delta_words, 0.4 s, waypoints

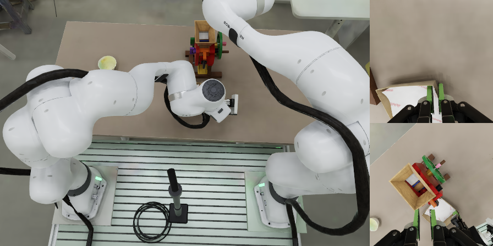R 117 744 686, -7 97 22, 77 19 -61, 19. L 93 1047 504, 0 96 29, 2 29 -96, 13. Camera 1076, 1 92 38, 100 -1 0

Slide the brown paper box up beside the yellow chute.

R right 0 open 1 L right 28 away 8 tipaway 0 close 1
